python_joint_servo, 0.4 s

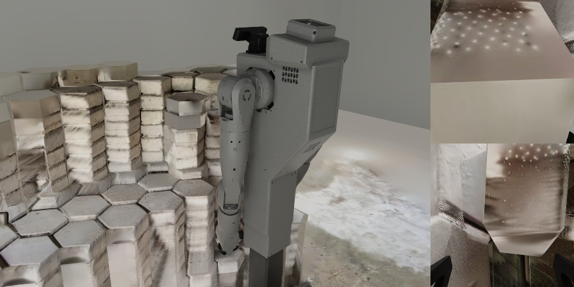R joints -15 -34 86 44 41 22 -31, 317 -189 638, 39 71 -59, 59 30 75, 89. L joints 1 1 -39 -23 -71 -22 -38, 314 -19 619, 67 -60 -42, -60 -12 -79, 78. Camera -1037 1148 1836, 73 -59 -34, -63 -78 0
right.servo_j([-0.263, -0.596, 1.494, 0.771, 0.722, 0.384, -0.533])
right.gripper.move(0.089)
left.servo_j([0.012, 0.026, -0.674, -0.399, -1.234, -0.382, -0.658])
left.gripper.move(0.078)

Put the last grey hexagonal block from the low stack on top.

right.servo_j([-0.265, -0.592, 1.495, 0.769, 0.725, 0.390, -0.535])
right.gripper.move(0.090)
left.gripper.move(0.039)
